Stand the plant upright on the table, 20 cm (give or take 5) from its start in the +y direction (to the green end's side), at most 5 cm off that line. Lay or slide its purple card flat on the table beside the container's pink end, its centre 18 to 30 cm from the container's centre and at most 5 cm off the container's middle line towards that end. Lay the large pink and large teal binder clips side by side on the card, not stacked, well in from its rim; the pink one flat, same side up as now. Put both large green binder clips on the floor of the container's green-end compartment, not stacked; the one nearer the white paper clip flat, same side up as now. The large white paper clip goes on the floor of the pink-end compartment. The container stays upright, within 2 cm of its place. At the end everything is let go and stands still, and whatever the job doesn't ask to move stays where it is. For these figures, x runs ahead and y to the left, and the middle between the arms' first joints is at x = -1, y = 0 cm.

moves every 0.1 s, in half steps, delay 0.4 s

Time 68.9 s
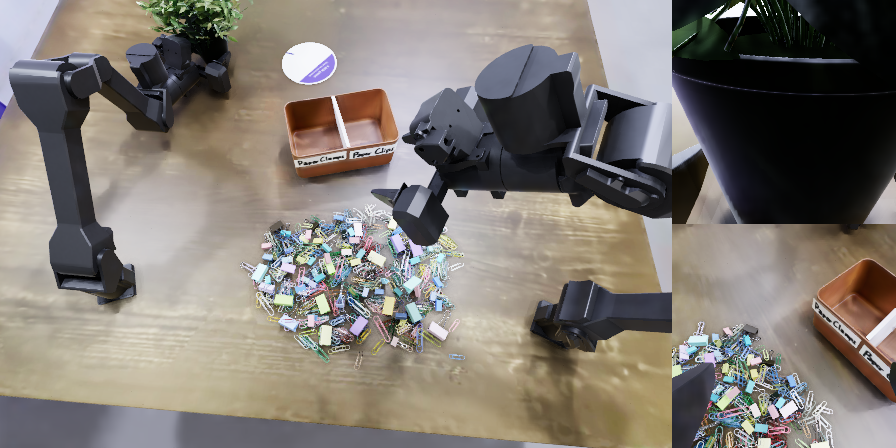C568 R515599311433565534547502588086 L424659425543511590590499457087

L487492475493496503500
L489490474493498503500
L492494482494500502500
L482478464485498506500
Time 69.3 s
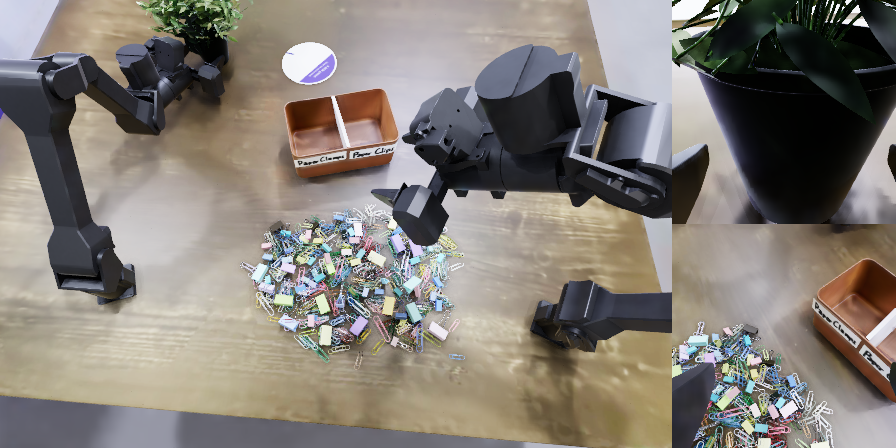C568 R515599311433565534547502588086 L421657420541515590591499458087

L471460443474494511500
L470446435467496514491
L468438437467496514491
L473428442467500514487
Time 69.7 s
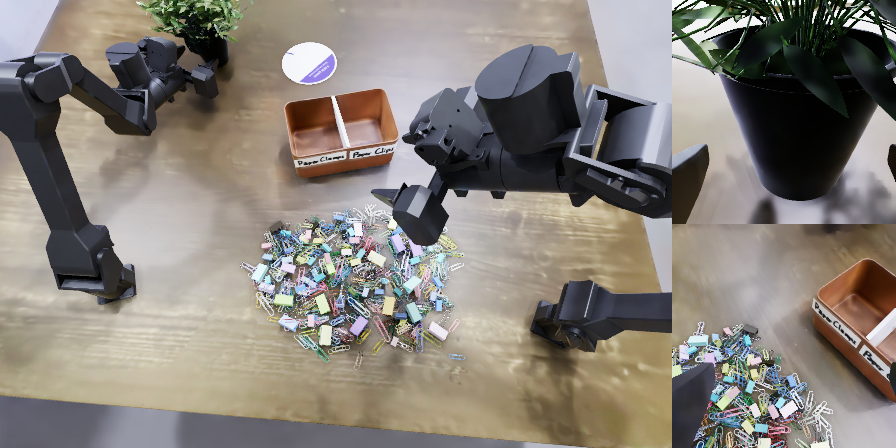C568 R515599311433565534547502588086 L419654415539520590592499460087

L474422444467502514486
L475420443467502514480
L475420443467502514492
L479432452472502512484
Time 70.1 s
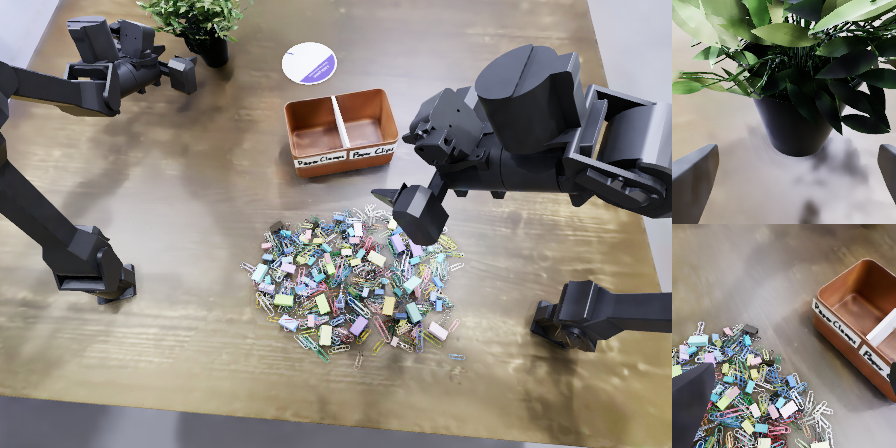C568 R515599311433565534547502588086 L413642404534543584593499462073

L482444460478502510500
L489470479487502506494
L497490493496502502506
hold
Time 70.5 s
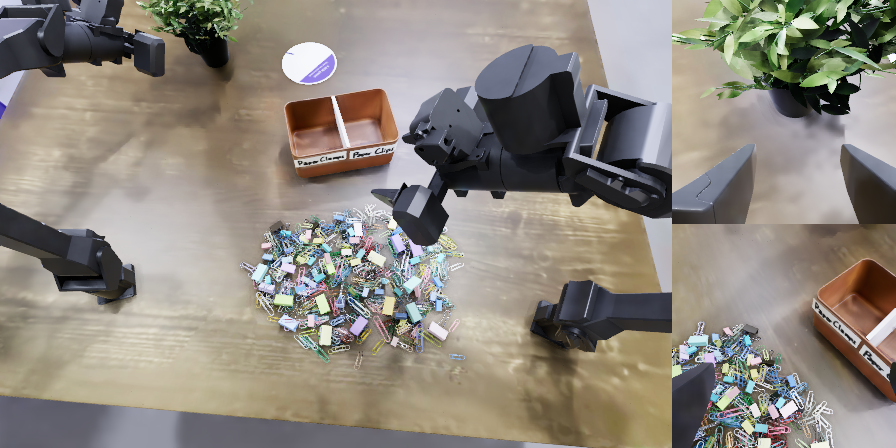C568 R515599311433565534547502588086 L408625394530564571592500461043

hold
hold
hold
hold
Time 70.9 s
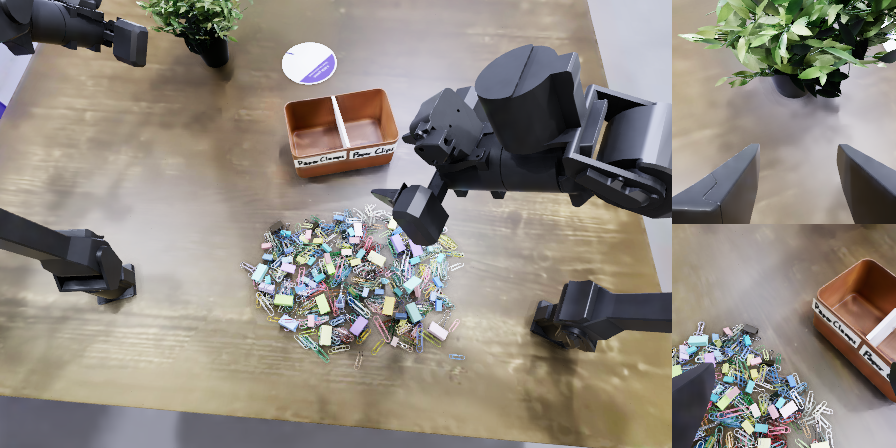C568 R515599311433565534547502588086 L406620390529570566592500460038

hold
L510502502
L535508506498502501500
L569518509495506504500
L602524508496510506500
L625530502498512505500
L643532493498514505500
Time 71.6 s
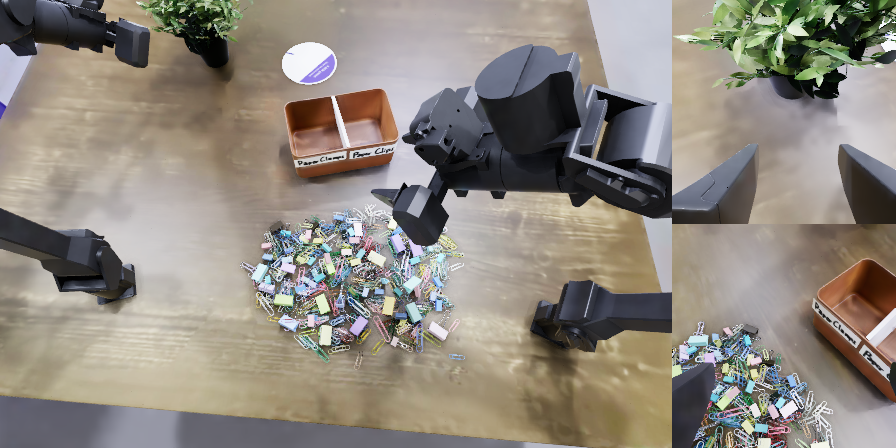C568 R515599311433565534547502588086 L408620390529570566591500459038

L651534482498514505500
L650532470501514506500
L638526462504512505500
L620522459503510503500
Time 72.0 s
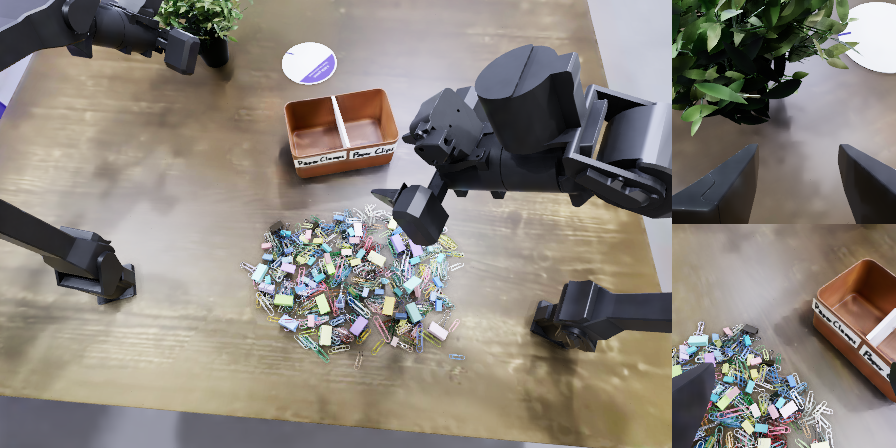C568 R515599311433565534547502588086 L429625391531572562588503453038

L589518464503508501500
L554512474
L520504491
L504502498
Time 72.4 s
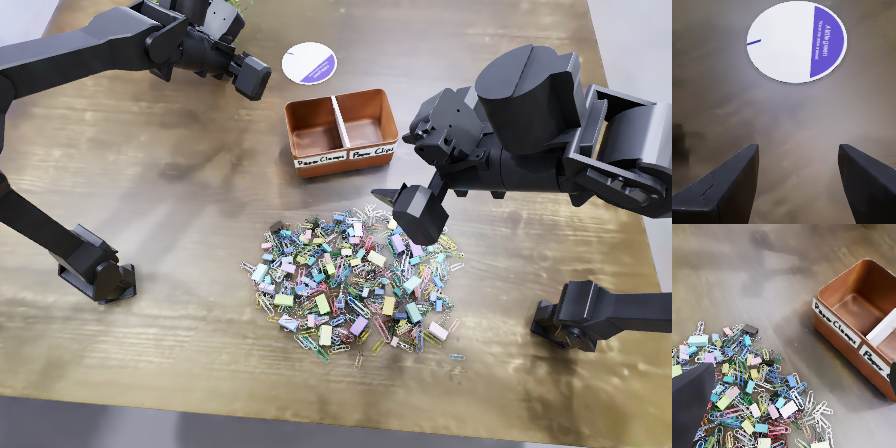C568 R515599311433565534547502588086 L458632384534573559582507444038

hold
hold
hold
L503500507
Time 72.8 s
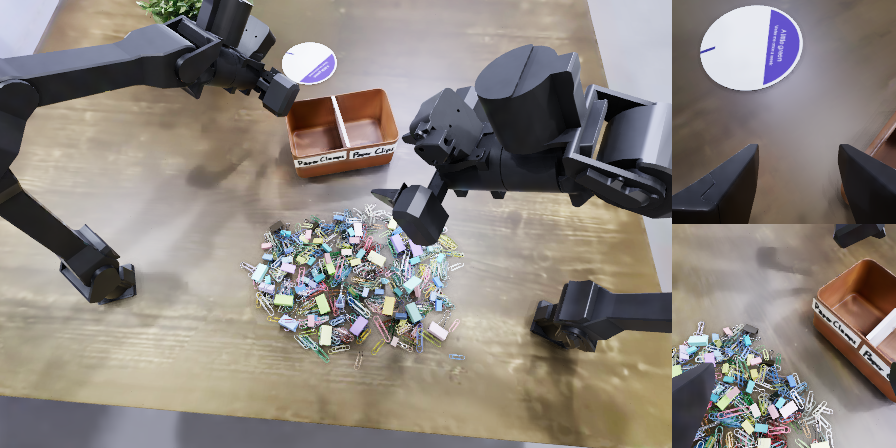C568 R515599311433565534547502588086 L467634380535573559581508442038

L510504528501498502500
L518510556500496500500
L523518579502494499500
L526528595502492499500
L526538606500492500500
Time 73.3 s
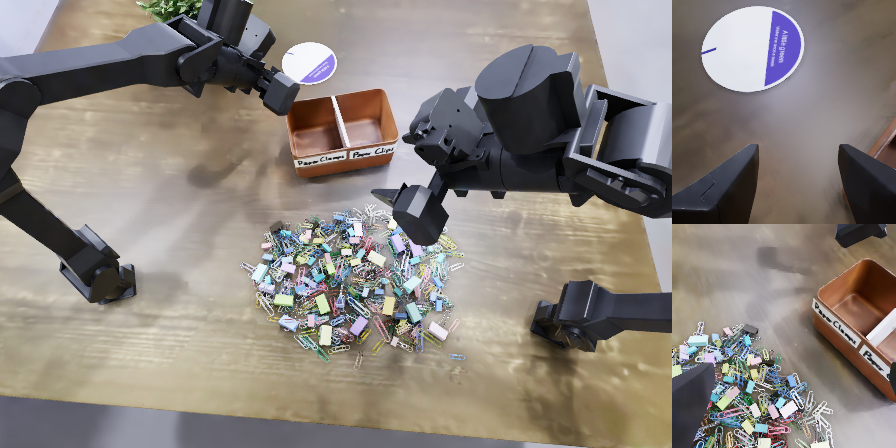C568 R515599311433565534547502588086 L468634381535573559581508442038

L522550610500492500500
L514558607502492499500
L511562596502494499500
L505556581500494500500
